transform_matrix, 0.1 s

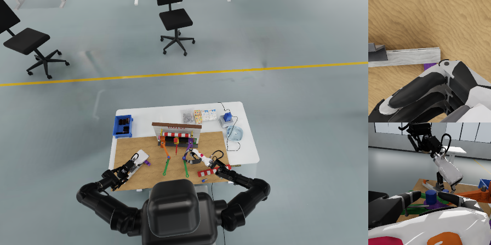R 340 -37 236, -20 98 -8, 98 20 8, 24, tips -25 121 189, -26 167 195, -32 130 140, -50 131 137, -69 135 136. L 373 264 69, 1 -1 -100, 74 -68 2, 31, tips 25 121 190, 26 172 195, 33 132 138, 50 134 137, 68 137 134. Camera 8 -25 1314, 49 -1 -87, -2 -100 0
right matrix: -0.097 0.975 -0.198 0.340 0.061 0.205 0.977 -0.037 0.993 0.083 -0.080 0.236; gripper: 0.024; thumb: -0.025 0.121 0.189; index: -0.026 0.167 0.195; middle: -0.032 0.130 0.140; ring: -0.050 0.131 0.137; little: -0.069 0.135 0.136
left matrix: 0.675 0.737 0.013 0.373 0.738 -0.675 -0.012 0.264 0.000 0.018 -1.000 0.069; gripper: 0.031; thumb: 0.025 0.121 0.190; index: 0.026 0.172 0.195; middle: 0.033 0.132 0.138; ring: 0.050 0.134 0.137; little: 0.068 0.137 0.134

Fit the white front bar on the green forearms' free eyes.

right matrix: -0.107 0.975 -0.196 0.344 0.063 0.203 0.977 -0.055 0.992 0.092 -0.083 0.259; gripper: 0.030
left matrix: 0.664 0.748 0.005 0.373 0.748 -0.664 -0.017 0.262 -0.010 0.015 -1.000 0.055; gripper: 0.038; thumb: 0.025 0.122 0.190
